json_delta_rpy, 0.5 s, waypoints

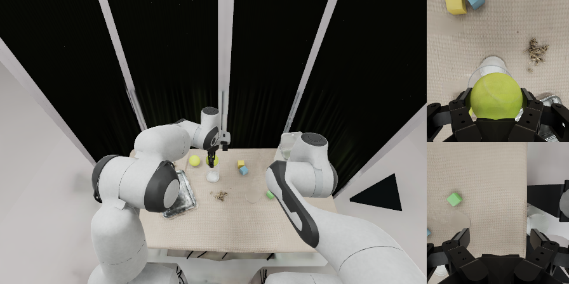R 321 -244 295, -3 0 -100, -100 0 3, 85. L 577 63 177, -2 0 -100, -100 0 2, 64. Camera -89 10 1057, 67 4 -74, 6 -100 -1

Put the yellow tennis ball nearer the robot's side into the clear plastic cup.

{"left": {"position": {"x": 8.0, "y": -2.5, "z": -5.4}, "rotation": {"roll": 0.3, "pitch": -0.9, "yaw": -0.6}, "grip": 1.00}}
